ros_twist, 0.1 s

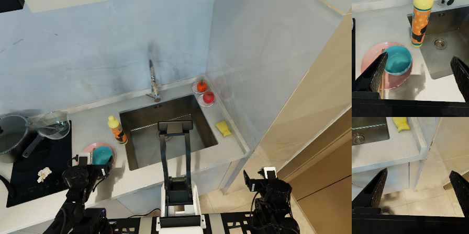R 137 -332 149, 88 -1 -47, -1 -100 1, 93. L 215 325 209, 91 -5 -40, -5 -100 1, 93. Camera -134 -3 983, 57 0 -82, -5 -100 -3

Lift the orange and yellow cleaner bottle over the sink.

right_twist: {linear: {x: 0.000, y: 0.000, z: 0.000}, angular: {x: 0.00, y: 0.00, z: 0.00}}
right_gripper: {position: 0.093}
left_twist: {linear: {x: 0.192, y: -0.039, z: 0.027}, angular: {x: 0.01, y: -0.04, z: -0.07}}
left_gripper: {position: 0.093}
